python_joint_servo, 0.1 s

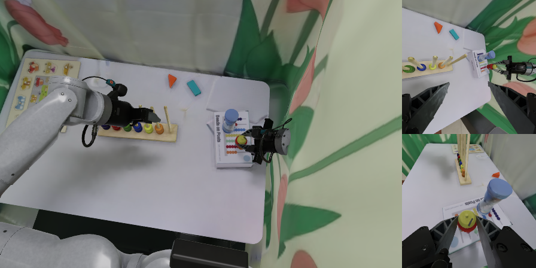R joints 22 -57 -68 -98 81 -16 19, 409 -60 133, 15 69 -71, 99 -16 6, 31. L joints 13 -4 -10 -113 -151 56 32, 371 218 266, 22 -53 -82, -5 -84 54, 76. Camera 92 16 1092, 31 6 -95, 17 -98 0
right.servo_j([0.376, -0.999, -1.185, -1.706, 1.419, -0.274, 0.331])
right.gripper.move(0.031)
left.servo_j([0.224, -0.062, -0.170, -1.973, -2.636, 0.975, 0.561])
left.gripper.move(0.076)

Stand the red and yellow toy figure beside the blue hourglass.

right.servo_j([0.315, -1.006, -1.174, -1.647, 1.444, -0.290, 0.372])
right.gripper.move(0.000)
